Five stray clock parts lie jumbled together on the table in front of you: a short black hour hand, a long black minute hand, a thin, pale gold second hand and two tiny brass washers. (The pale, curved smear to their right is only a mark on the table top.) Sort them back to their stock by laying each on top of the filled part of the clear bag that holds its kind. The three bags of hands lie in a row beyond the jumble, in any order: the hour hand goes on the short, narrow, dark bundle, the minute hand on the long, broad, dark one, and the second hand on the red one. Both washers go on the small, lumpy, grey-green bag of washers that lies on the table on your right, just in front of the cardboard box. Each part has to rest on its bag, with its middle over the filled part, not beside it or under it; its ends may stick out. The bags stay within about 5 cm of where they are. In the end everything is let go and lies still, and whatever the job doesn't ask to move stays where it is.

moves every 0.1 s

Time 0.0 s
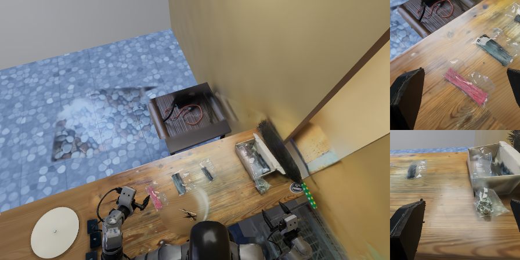C561 R581730285461524589592504539080e568739219 L443718297529562572594496466080e431709230

L509506506508502499500
L519511512516503498500
L536519517523508495500
L546524519526512494500e524552484
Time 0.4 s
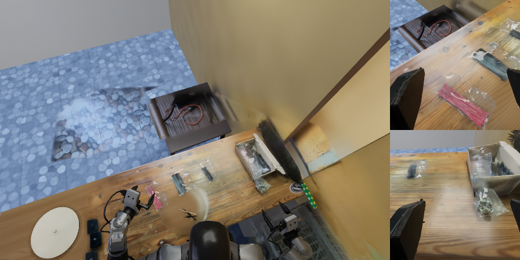C561 R581730285461524589592504539080e568739219 L449723301535545582593496462080e434720228

L554528516522519495500e525543486
L557527513518523497500
L559525503507532503500
L556526494498536508500
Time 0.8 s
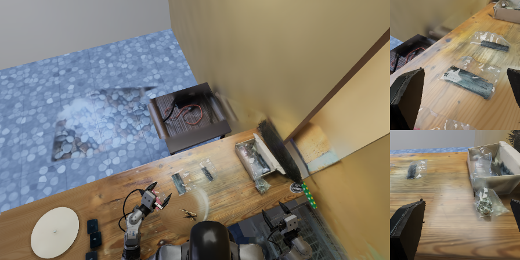C561 R581730285461524589592504539080e568739219 L467732303559530575578500438080e440730227

L546524486490536515500
L538521482487534519500
L530517479486532523500
L524516478485529525500
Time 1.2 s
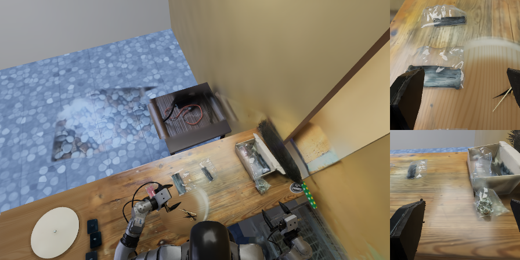C561 R581730285461524589592504539080e568739219 L479738298573555541545506411080e433720237

L519514477486527527500
L518515474486526528500
L516515471486524529500
L513517470486522531500
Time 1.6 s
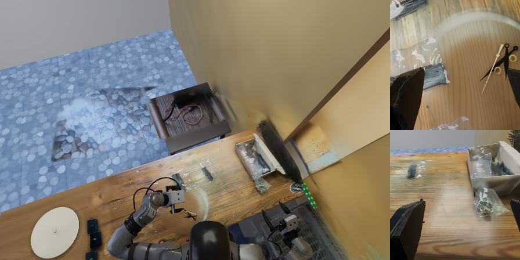C561 R581730285461524589592504539080e568739219 L486739292557581514511510401080e433705253

L508520469488520535500
L501524469489518539500
L497519474494515537500
L495515478497512534500
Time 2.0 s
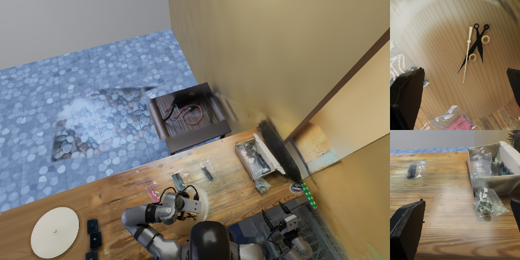C561 R581730285461524589592504539080e568739219 L490743283521598500482504402080e443700273

L493511484499506526500
L493508485498504520500
L493508484495500512500
L496504491497500506500
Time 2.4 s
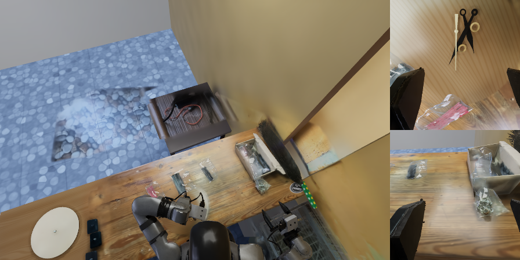C561 R581730285461524589592504539080e568739219 L488745279501600500476500403080e453690280

L498501497
hold
L500499502
L500498502
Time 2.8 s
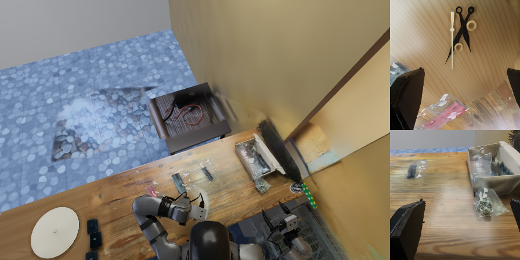C561 R581730285461524589592504539080e568739219 L488745279499600499476499403080e453690280

hold
L501499502
hold
hold
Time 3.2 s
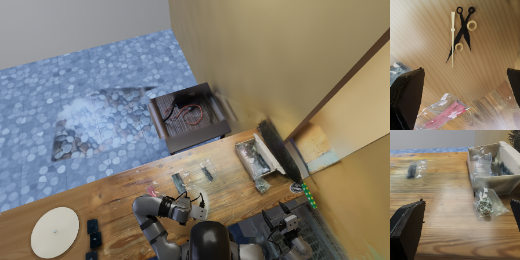C561 R581730285461524589592504539080e568739219 L488745279499600499476499403080e453690280

hold
hold
L498510504500501500460
L495519508500501500460
L495524510501502499460
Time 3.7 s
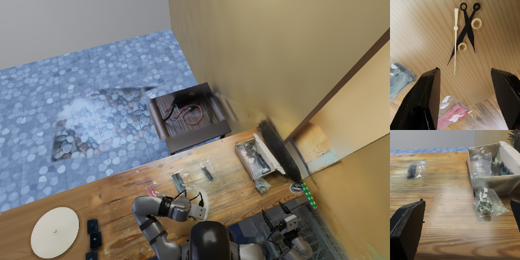C561 R581730285461524589592504539080e568739219 L487749281499600499476499403043e452691280

L495522509501503500467
L497517507500503500479e498497497
L498514505500503500491e499494498
L499508503
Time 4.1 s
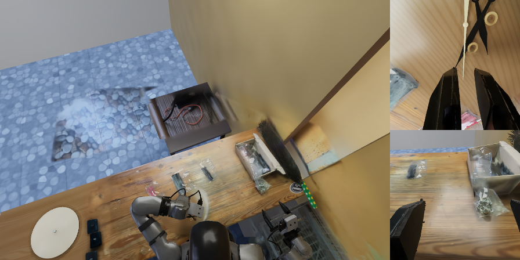C561 R581730285461524589592504539080e568739219 L486754283498600499474499404016e451691279

L499506500
hold
hold
hold
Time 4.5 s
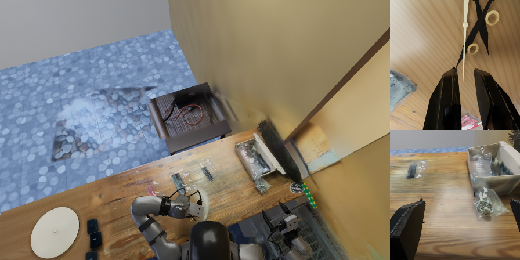C561 R581730285461524589592504539080e568739219 L486756283499600499473498404016e451692280

hold
L501508500
L501517500
L501519500
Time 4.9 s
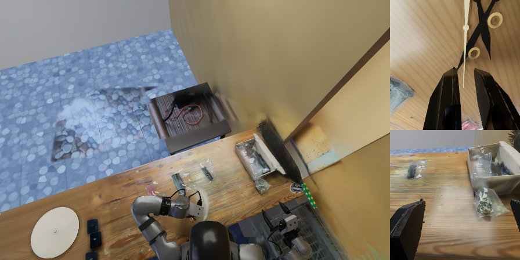C561 R581730285461524589592504539080e568739219 L486759283499600499474498404016e451693280

L501516501
L501510501
L501508499e502499501
L500504499e501495500
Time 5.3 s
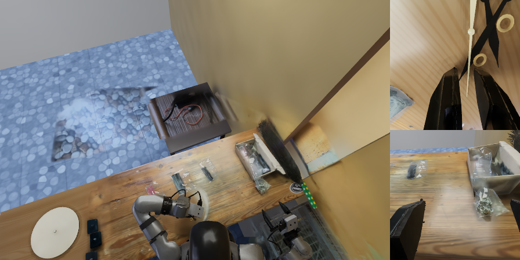C561 R581730285461524589592504539080e568739219 L486762284499600500473499404015e452695281

L500503497
L500503497499500499486
L500503497499500499486
L500503498500500499495
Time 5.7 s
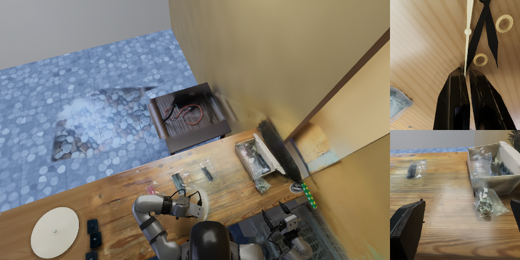C561 R581730285461524589592504539080e568739219 L486762283499600499473499404006e452694281

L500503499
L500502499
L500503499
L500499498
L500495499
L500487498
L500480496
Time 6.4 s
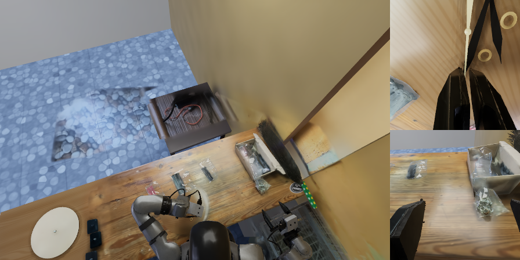C561 R581730285461524589592505539080e568739219 L486759285500600502474502403003e452692280

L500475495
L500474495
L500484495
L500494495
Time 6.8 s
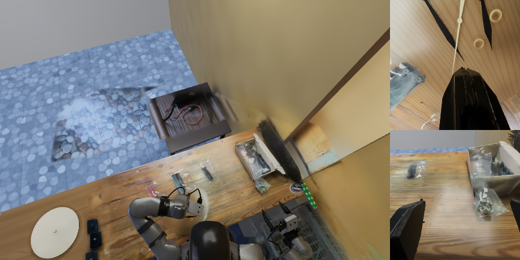C561 R581730285461524589592505539080e568739219 L486751285500600502474502404000e451687278

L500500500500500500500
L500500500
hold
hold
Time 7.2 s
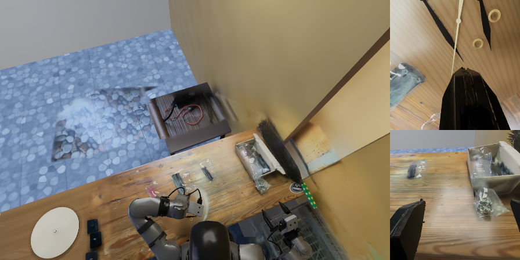C561 R581730285461524589592505539080e568739219 L486751285500600502473502404000e451687278

L500500498
L500500498
L509504497498504500514
L518508497497507501514
L522509498497508500511
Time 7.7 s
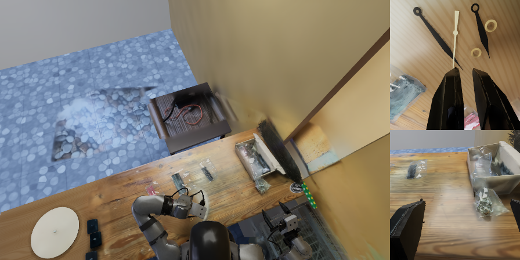C561 R581730285461524589592505539080e568739219 L490753283499600500467499406013e454688280

L520508501498507500500
L515506501499505500500
L513505501499504500500
L507503502
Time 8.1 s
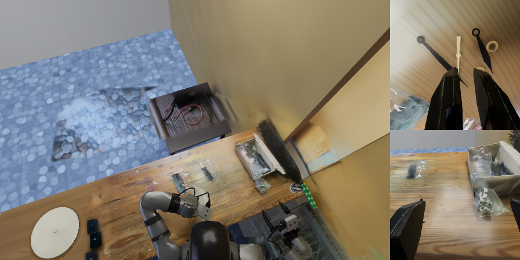C561 R581730285461524589592505539080e568739219 L495755283499600497461497408014e460689284

L504501503
L501500502
hold
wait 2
L502509502
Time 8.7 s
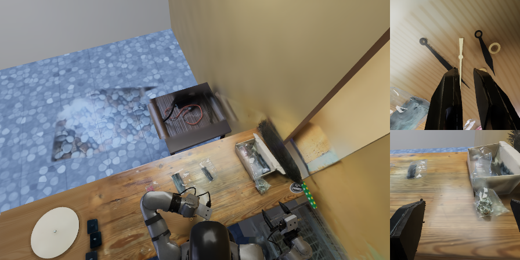C561 R581730285461524589592505539080e568739219 L495756283499600497461497408014e461690284

L503518503502501500500
L502520503
L499516503
L498510503
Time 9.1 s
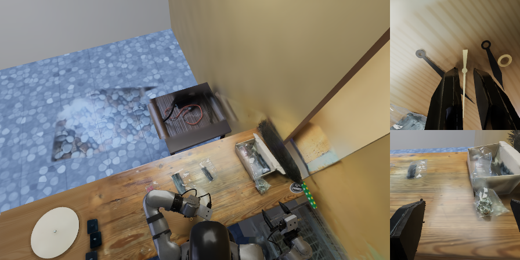C561 R581730285461524589592505539080e568739219 L496761283499600498460498408014e462694286

L499508502
L499505502
L499504502
L499504501501500500487
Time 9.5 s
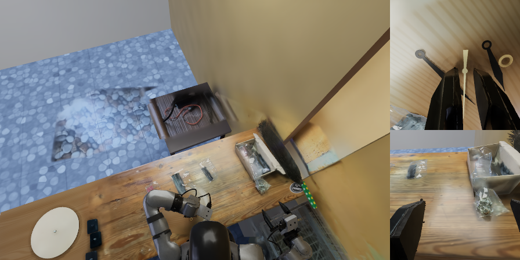C561 R581730285461524589592505539080e568739219 L496762284499600498460498408010e462695286

L499504501501500500487
L499502500
L499502500
L499502500
L499502500
L499498500
L499494500
L499486499
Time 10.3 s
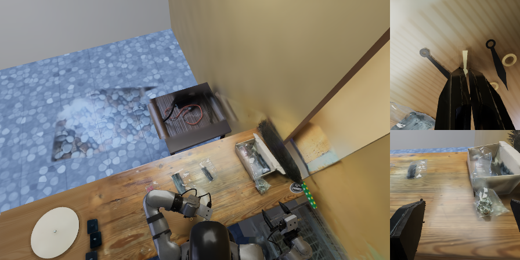C561 R581730285461524589592505539080e568739219 L496761285499600500460500408005e462693286

L499479499e498479494
L499475497e498475492
L499475496
L498485494497499500497
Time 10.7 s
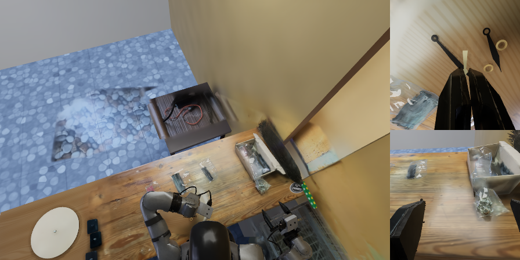C561 R581730285461524589592505539080e568739219 L496752285499600501461501408005e461686283

L500493495
L501499496
L500499498
L500499498
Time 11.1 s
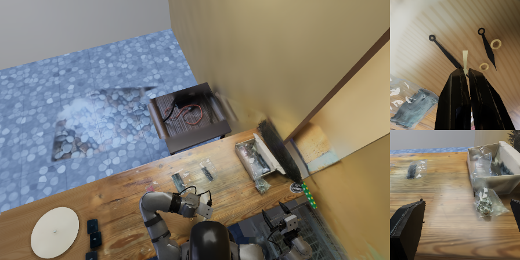C561 R581730285461524589592505539080e568739219 L496751284499600500461500408005e460685283

hold
L486499501499504500508
L473499505500508500500
L457500511501516501500
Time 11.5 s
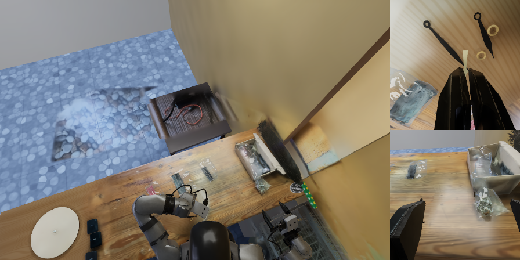C561 R581730285461524589592505539080e568739219 L490750286501600499458499409005e453684278

L451502510501523501500
L447502510501527502500
L447503507500529503500
L447503508499530504500
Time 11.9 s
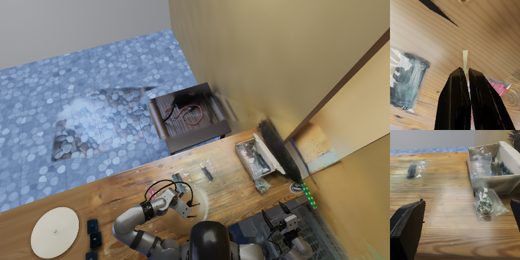C561 R581730285461524589592505539080e568739219 L473750290503600500435502424005e439686263

L445503509499530504500
L447507509499525503500
L450512507499520502500
L467517503499512501500
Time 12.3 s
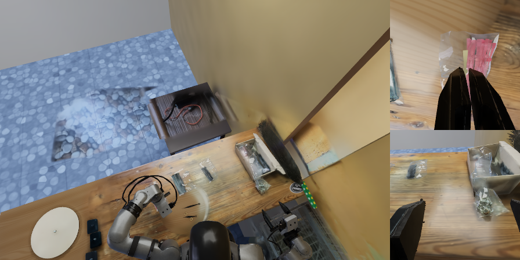C561 R581730285461524589592505539080e568739219 L456752294501600500417501444005e436689257

L480519501499506501500
L492517500
L496513500
L498508500
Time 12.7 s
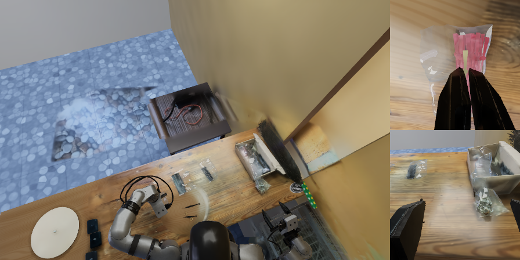C561 R581730285461524589592505539080e568739219 L453757294501600499415500447005e436690258

L498504500
L498502500
L498502499
L499502499
L499502499
L499502499
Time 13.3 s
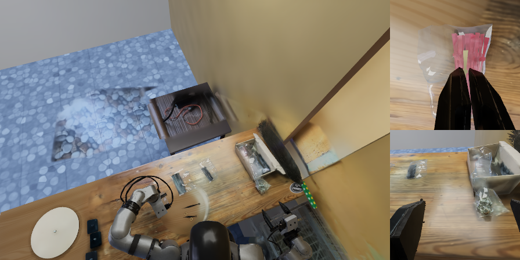C561 R581730285461524589592505539080e568739219 L453758294500600499415500447005e436690258

hold
hold
hold
hold
L500500500500500500514
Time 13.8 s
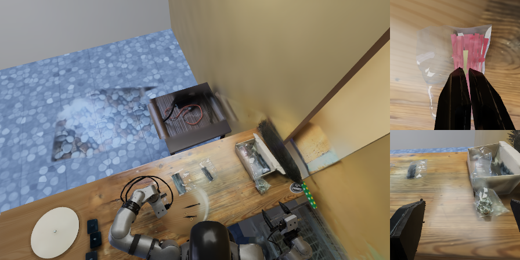C561 R581730285461524589592505539080e568739219 L453758294500600499415500447007e436690259

L500500500500500500512
L500500500500500500507
hold
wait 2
L505489499
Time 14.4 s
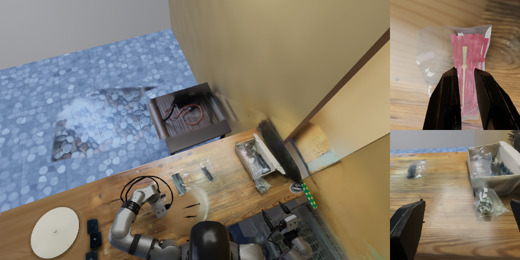C561 R581730285461524589592505539080e568739219 L452758294500600499415499447016e436690258

L509478497
L523477492499512499500
L534484489499525498500
L536492487499534499500
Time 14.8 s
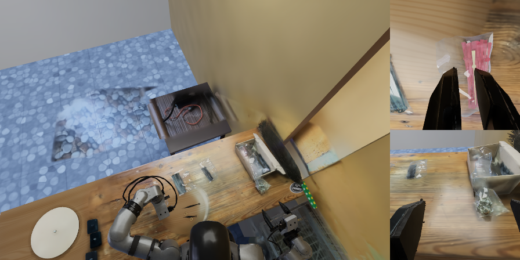C561 R581730285461524589592505539080e568739219 L459752292499600498408499461016e436688258

L533496489500537499500
L528498490501537499500
L526498491501537499500
L524498491500536499500
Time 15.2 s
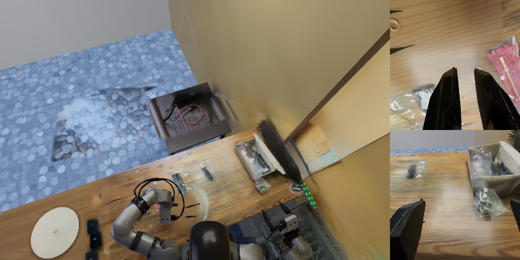C561 R581730285461524589592505539080e568739219 L469751289500600499400500504016e439687263

L523498491500537500500e508504517
L522499491500537500500e508506517
L523498492501537499500
L523495496502537499500
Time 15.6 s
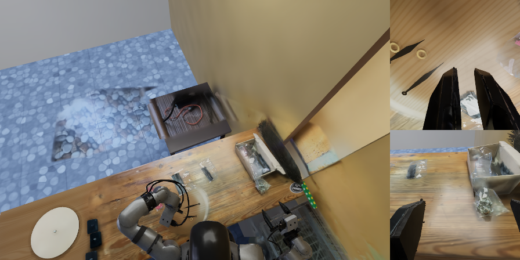C561 R581730285461524589592505539080e568739219 L477751286499600498411500546016e443688270

L522497493501536499500
L521499492501536500500
L521500491501536500500
L522501491500536499500
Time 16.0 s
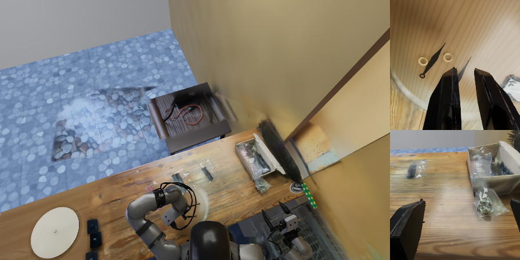C561 R581730285461524589592505539080e568739219 L486752283499600498440501580016e450688277

L522502492500536499500e520511520
L524504492501536499500
L527505492502536499500
L523506495503529499500
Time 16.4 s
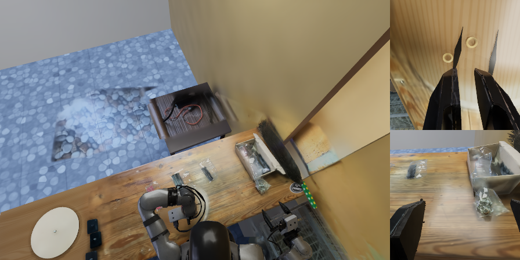C561 R581730285461524589592505539080e568739219 L495754279500600497479503598016e458693284

L519507495502521500500
L510504498501511500500
L504501500501505500500
L499499502
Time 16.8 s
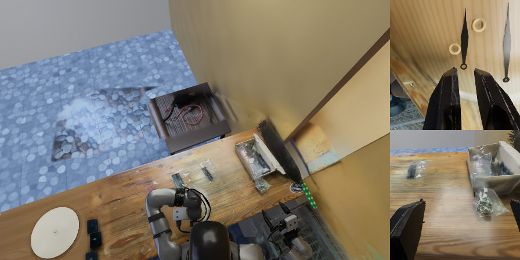C561 R581730285461524589592505539080e568739219 L499756277499600498494502600016e464695287

L499499501
L499499501
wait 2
L500507500
L501516499
L501519498
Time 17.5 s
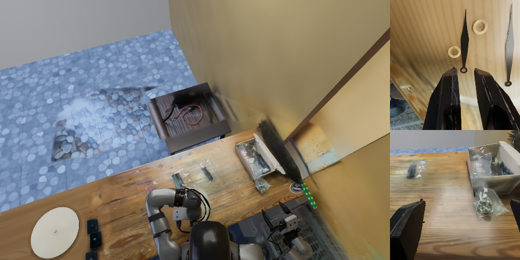C561 R581730285461524589592505539080e568739219 L499759277500600498493502600016e464697287

L501516499
L500511500
L500508500
L499504500e501496500
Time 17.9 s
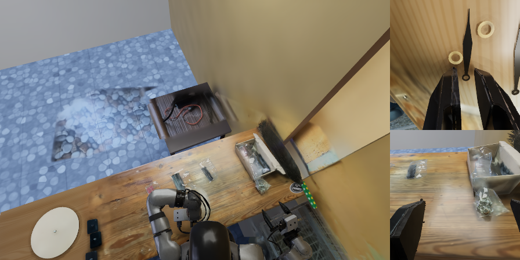C561 R581730285461524589592505539080e568739219 L499762277500600498494502600016e464700287

L499503500e501494500
L499503500501499500485
L499503500500499500485
L499503497499499500495
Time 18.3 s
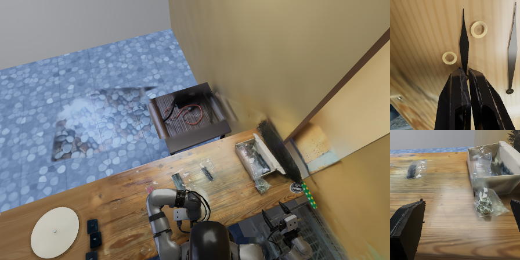C561 R581730285461524589592505539080e568739219 L499762278500600501493499600005e464698287

L500503496
L500503496
L500503496
L500499496
L500495496
L500487495
L499480496
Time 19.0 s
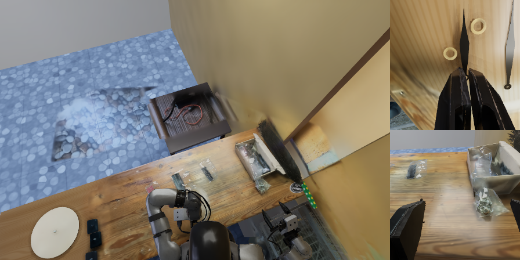C561 R581730285461524589592505539080e568739219 L499759278500600501493499600005e464696287

L499475496
L499474495
L499483494497500501497
L500493495497500501497
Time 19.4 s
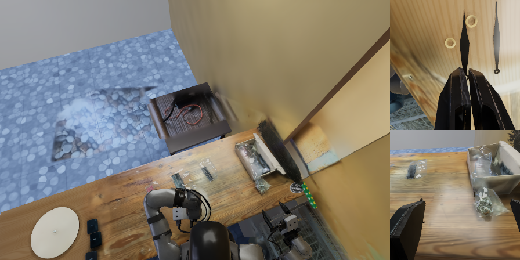C561 R581730285461524589592505539080e568739219 L499752278500600501493499600005e464689285

L500498496
L500499497
L500499498
L501499498
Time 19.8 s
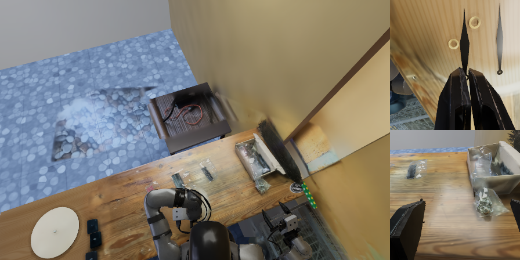C561 R581730285461524589592505539080e568739219 L499751277499600500493500600005e464689285

hold
hold
hold
hold
L503500511499492499508
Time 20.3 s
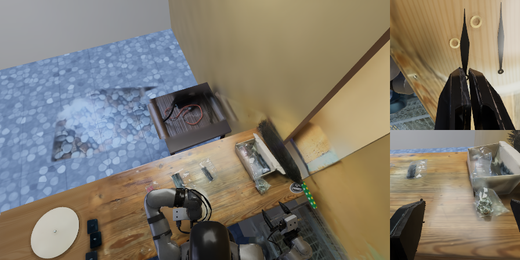C561 R581730285461524589592505539080e568739219 L499751277499600499492501600005e464689285

L506500523497483499500
L506500531496476499500
L505501533497472500500
L504501530497471500500
